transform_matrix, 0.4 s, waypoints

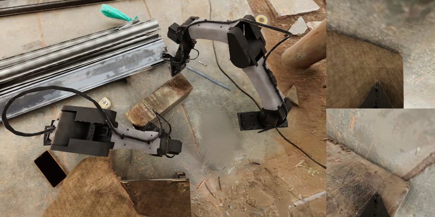R 269 -47 73, -50 32 -80, 56 -59 -58, 0. L 0 107 77, 40 18 -90, -73 66 -19, 0. Camera -88 65 828, 24 -6 -97, -8 -100 4
right matrix: 0.663 0.556 -0.501 0.269 0.739 -0.593 0.319 -0.047 -0.119 -0.582 -0.804 0.073; gripper: 0.000
left matrix: -0.556 -0.729 0.399 0.000 -0.733 0.656 0.178 0.107 -0.391 -0.194 -0.900 0.077; gripper: 0.000

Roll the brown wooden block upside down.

right matrix: 0.650 0.534 -0.541 0.250 0.739 -0.608 0.288 -0.053 -0.175 -0.587 -0.790 0.088
left matrix: -0.530 -0.717 0.453 0.026 -0.709 0.668 0.228 0.134 -0.466 -0.200 -0.862 0.085
